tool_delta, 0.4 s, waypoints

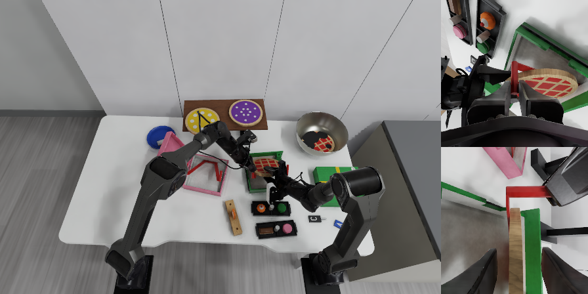R 184 902 464, -57 45 69, -5 -85 52, 37. L 124 867 469, 62 75 -24, -31 52 80, 9. Camera 982, 0 84 55, 100 0 0

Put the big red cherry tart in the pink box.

R499497498499500500463 L499499499501500500494
